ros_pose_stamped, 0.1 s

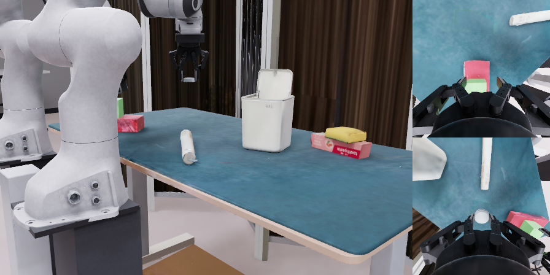R 518 133 219, 12 17 -98, -85 53 -1, 37. L 385 384 157, 17 -15 -97, -67 -75 0, 76. Camera -300 -1021 324, 60 77 -22, 79 -61 0
right_pose: {position: {x: 0.5185, y: 0.1332, z: 0.2194}, orientation: {x: -0.484, y: 0.869, z: 0.048, w: 0.093}}
right_gripper: {position: 0.0370}
left_pose: {position: {x: 0.3846, y: 0.3838, z: 0.1571}, orientation: {x: 0.928, y: -0.354, z: 0.108, w: 0.041}}
left_gripper: {position: 0.0764}

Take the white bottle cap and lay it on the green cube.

right_pose: {position: {x: 0.5184, y: 0.1332, z: 0.2195}, orientation: {x: -0.484, y: 0.869, z: 0.048, w: 0.093}}
right_gripper: {position: 0.0000}
left_pose: {position: {x: 0.3953, y: 0.3415, z: 0.1623}, orientation: {x: 0.915, y: -0.334, z: 0.220, w: 0.062}}
